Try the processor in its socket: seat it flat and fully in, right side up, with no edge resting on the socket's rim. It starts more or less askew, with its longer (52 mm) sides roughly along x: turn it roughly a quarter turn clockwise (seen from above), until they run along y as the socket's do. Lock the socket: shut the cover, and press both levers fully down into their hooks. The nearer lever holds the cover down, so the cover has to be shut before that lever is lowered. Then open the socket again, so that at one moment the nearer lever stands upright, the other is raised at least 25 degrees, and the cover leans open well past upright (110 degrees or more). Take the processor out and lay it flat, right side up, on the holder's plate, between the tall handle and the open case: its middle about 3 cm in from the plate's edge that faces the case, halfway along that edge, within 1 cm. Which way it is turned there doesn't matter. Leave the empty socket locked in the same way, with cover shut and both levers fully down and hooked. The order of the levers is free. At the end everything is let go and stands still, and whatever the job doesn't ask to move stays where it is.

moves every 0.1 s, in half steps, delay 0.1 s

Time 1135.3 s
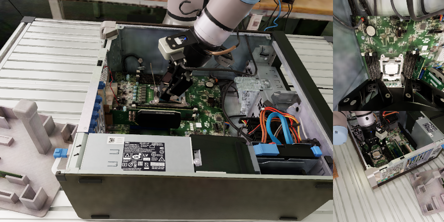C547 R507613371455589498501499400060

R501502498501500493500
hold
hold
hold
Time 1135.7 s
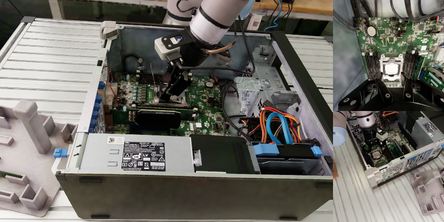C547 R507614371459591499501499400060

R501500498500500497500
R501502498499500492500
R501502498499500489500
R501502498500500487500
R501502498499500489500
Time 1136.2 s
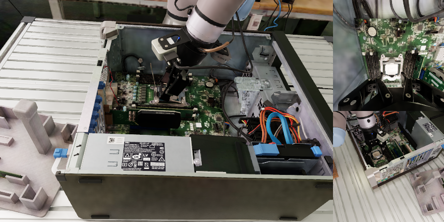C547 R507614371463593499501499400060

R501502498499500489500
R500502500499500489500
R500502500499500489500
R500502500499498489500
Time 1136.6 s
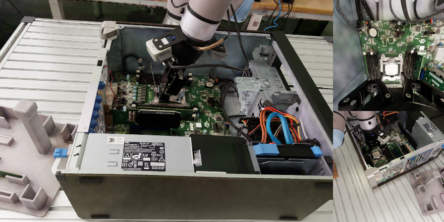C547 R507614371470595499501499400060

R500502500499498489500
R500502500501500490500
R500504500501500490500
R500504500501500490500
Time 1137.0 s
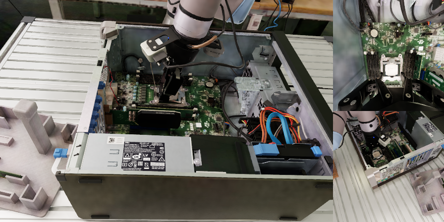C547 R507615371476597498501498400060

R500504500500500487500
R502502501499500492500
hold
hold
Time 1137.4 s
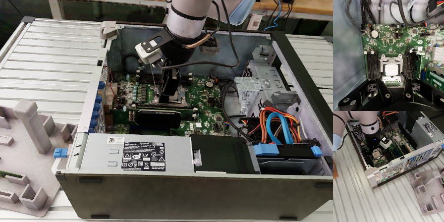C547 R507615371482598498501498400060

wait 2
R501500498
hold
R501500496
R501500496
R502500494
R501498493
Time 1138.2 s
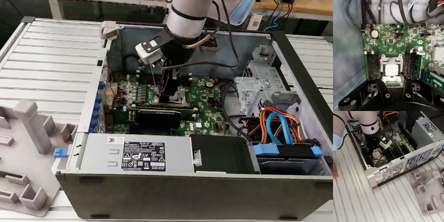C547 R507615371482598499501499400059

R502498491
R502498491
R503498490
R502498491
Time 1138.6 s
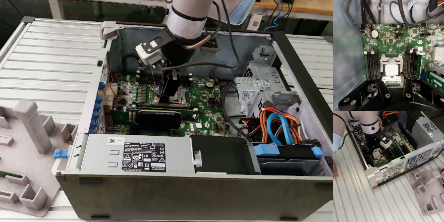C547 R507615371482598499501499400060

R501498490
R501498490
R502498489
R502498489
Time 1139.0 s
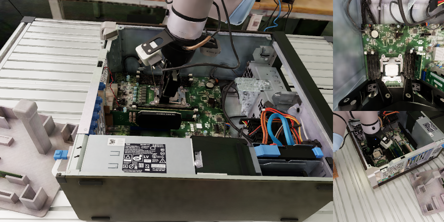C547 R507616370482598499501499400060

R502498491
R501498493
R501498493
R501498493
R501496493
R501496493
R501496493
R501498493
R501498493
R501498493
R501496493
R501496493
R501496493
R501498496
R501500498
hold
R501502498500500497500
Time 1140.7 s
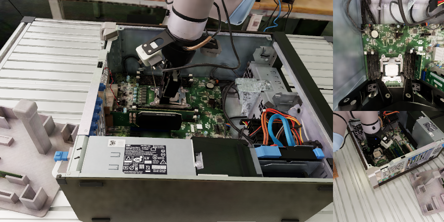C547 R508616370482598499501499400059

R501502498502500494500
R500504500502500491500
R500506500502500491500
R498504499502500494507
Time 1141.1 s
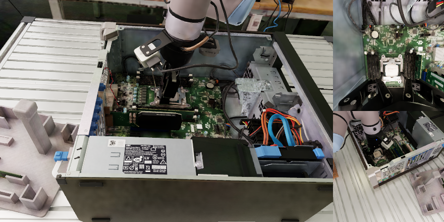C547 R508616370486599500501500400059

R500502500501500498507
R500500500500500500507
hold
hold
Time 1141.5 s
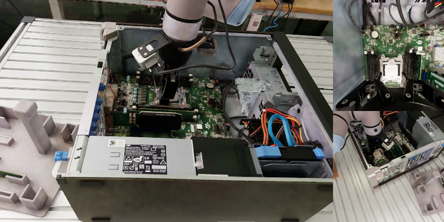C547 R508616370487599500501500400066

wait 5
R497500500
R494500500
R494500500
R494502500
hold
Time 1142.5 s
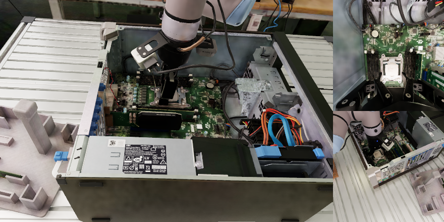C547 R507616370487599500501500400066

R496500499
R496500499
R493500499
R493500499
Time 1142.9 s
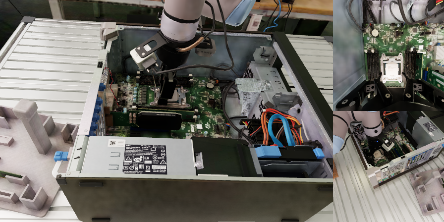C547 R506617370487599500501500400066

R494500498
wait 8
R501502498
hold
hold
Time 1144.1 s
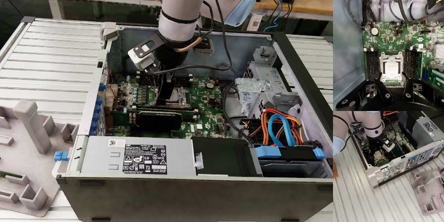C547 R505617370487599500501500400066

hold
hold
hold
R500502503
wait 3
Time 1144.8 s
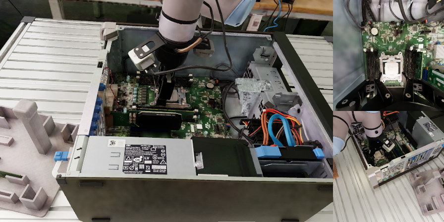C547 R506617370487599500501500400066

hold
R500500500500500500493
R500500500500500500493
R500500500500500500493
hold
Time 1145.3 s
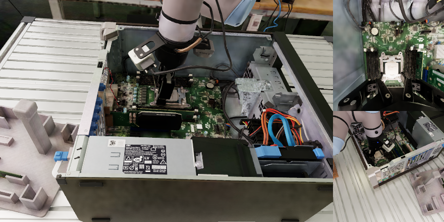C547 R506617370487599500501500400060

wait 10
R500498500
R500494500
R500492500
R500492500
R501492498
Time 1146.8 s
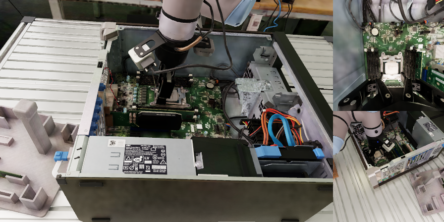C547 R506616370487599500501500400060

R501492498
R500494500
hold
hold
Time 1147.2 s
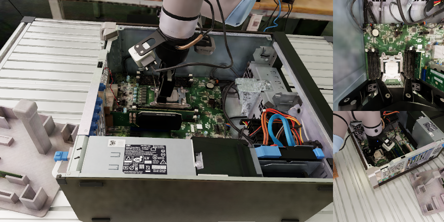C547 R506615370487599500501500400059

hold
hold
R504500498498500493507
R507500498496500486507
R508502499497500482507
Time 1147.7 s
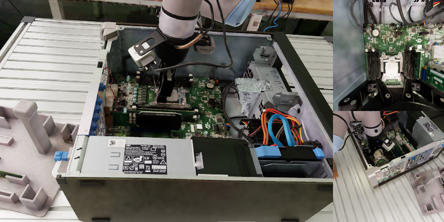C547 R506615370490599500501500400062

R508502499497500485500
R506502500498500490500
R504502498
R504504501
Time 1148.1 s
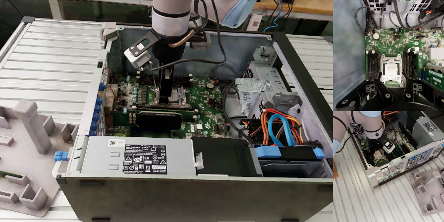C547 R507615370498600498501498400066

R504504501500500497500
R504504501
R504504501
R504506501
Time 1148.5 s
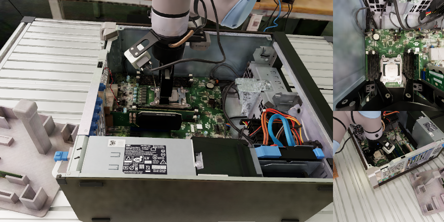C547 R508616370499600497501497400066

R504508501
R503508500
R503506500
R502506501
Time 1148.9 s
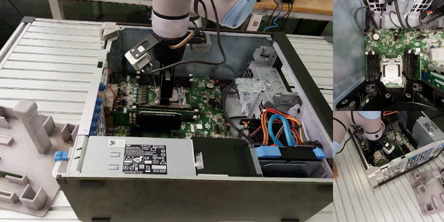C547 R508617370499600497501497400066

R502506501
R500504500
hold
hold
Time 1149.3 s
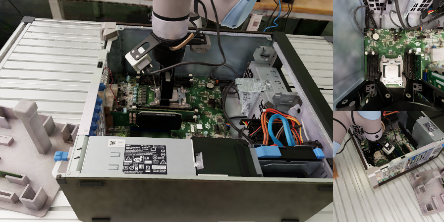C547 R508618370499600497501497400066

hold
R500502500
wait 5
R502502501500498500493
R502502501500498500493
R502500501500500500493
hold
R503496505
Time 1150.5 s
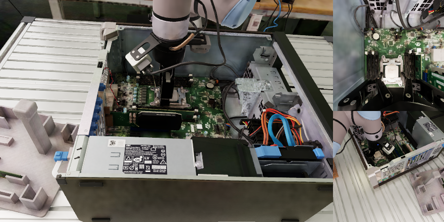C547 R508617370499600497502497400060

R502500504
R502496504
R500502506
R500502506
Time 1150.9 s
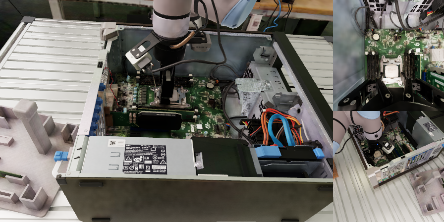C547 R508617370499600497501497400060

R500502506
R500502506
R500502506
R502502504
R502502504
R500502506
R500502506
R500502506
R500502506
R500502506
R500502506
R500502506
R500502506
R502502504
R502500504502500504495
R502500501502500507495
R500500500501500511495
R500500500501500511490
R501498498499500507490
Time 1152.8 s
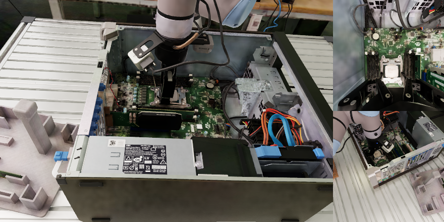C547 R508617370494600497501497400060

hold
hold
hold
R501498498502500504490
R501496498501500508490
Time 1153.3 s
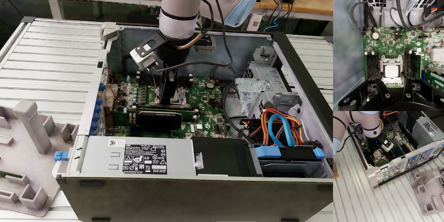C547 R508617370492600497501497400060

R501494498500500513490
R501494498498500511490
R501494498500500513490
R501494498500500513490
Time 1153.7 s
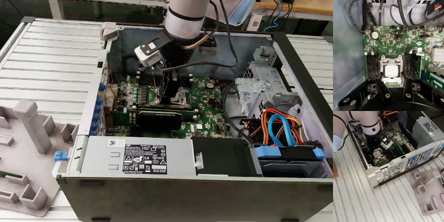C547 R508616370485599497502498400060

R501494498500500513490
R501494498498500511490
R501494498498502511490
R501494498500502513490
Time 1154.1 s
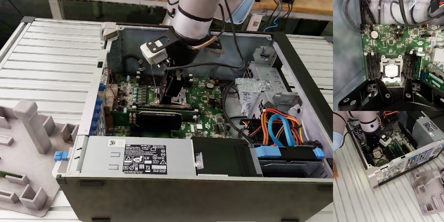C547 R508615370478597497502498400060

R501496498501502508490
hold
hold
hold
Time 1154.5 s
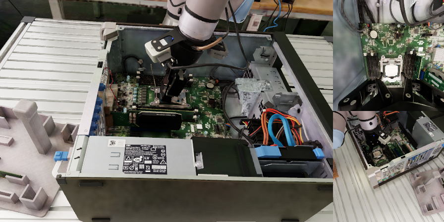C547 R508614370473596498501498400060

hold
R501498496
R501498496
R501498496
R501500496
R501500496501500498490
R501500496
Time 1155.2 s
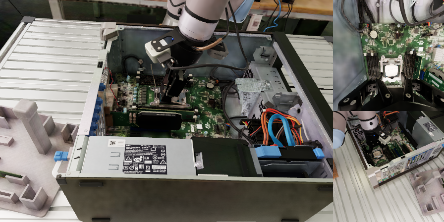C547 R508615370473596498501498400060

R501498496503500500490
R501498496
R501498496503500500490
R501498496
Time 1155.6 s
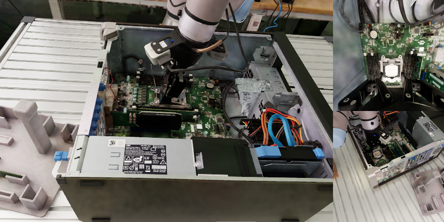C547 R508615370473596500501501400060

R501500496503502500490
R501500496
R501500496503502500490
R501498496
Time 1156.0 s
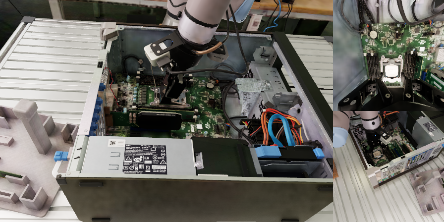C547 R508615370473596503500503400060

R501498496503500500490
R501498496
R501498496
R501498496
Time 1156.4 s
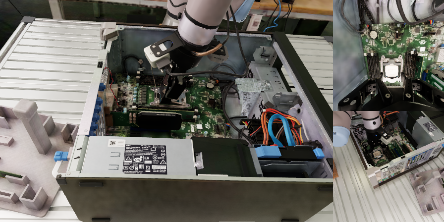C547 R508615370473596505500505400060

R501498496
R501498496
R501498496
R501498496
R501498496
R501498496
R501498496
R501498496
R501498496
R501498496
R500498497
R500498500
hold
R500498503
hold
R500500506
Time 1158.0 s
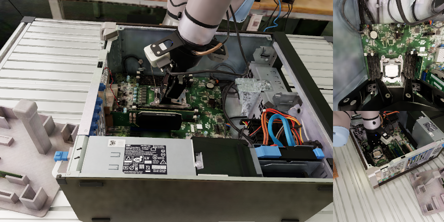C547 R508615370474596504500504400060

R499500504
R499502504
R499502504498500499490
R499502504
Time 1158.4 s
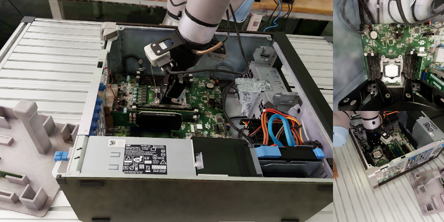C547 R509615370474596503500503400060

R499502504497500500490
R499502504497498500490
R499502504
R499502504497498500490
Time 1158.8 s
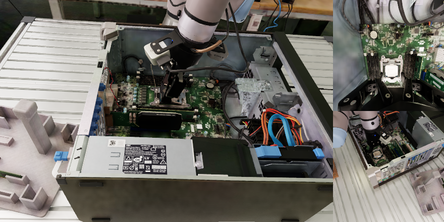C547 R509615370474597501500501400060

R499504504
R499504504496500502490
R499504504
R499502504
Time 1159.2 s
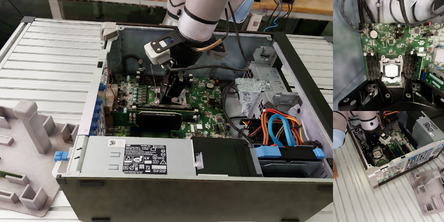C547 R508615370474596498501499400060

R499502504498500499490
R499502504497498500490
R499502504
R499502504
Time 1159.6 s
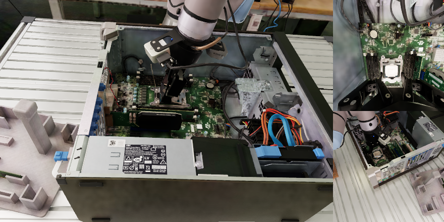C547 R508615370474596496502496400060

R499502504
R499502504
R499502504
R499502504
R499502504
R499502504
R499502504
R499502504
R499502504
R499502504
R499502504
R499502502
R500502500
R498502499
R500500497
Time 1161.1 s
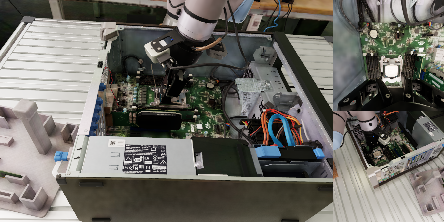C547 R508615370474596496502497400060

R500500494
R500498494
R500498494
R501498493500500500490
